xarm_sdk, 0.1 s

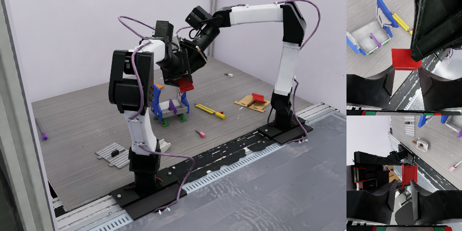R 218 -4 244, -4 82 -57, 2 -57 -82, 29. L 192 24 214, 33 -73 -60, -66 -63 40, 49. Camera -726 720 745, 71 -50 -50, -58 -82 0
right.set_servo_cartesian([218.2, -4.2, 244.2, -124.6, 0.1, 2.6])
right.set_gripper_position(275)
left.set_servo_cartesian([192.2, 23.8, 213.6, 146.3, -43.7, -21.7])
left.set_gripper_position(468)

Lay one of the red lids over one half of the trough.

right.set_servo_cartesian([218.3, -4.2, 244.3, -124.6, 0.0, 2.6])
right.set_gripper_position(232)
left.set_servo_cartesian([191.9, 23.8, 212.7, 146.2, -43.5, -21.6])
left.set_gripper_position(70)
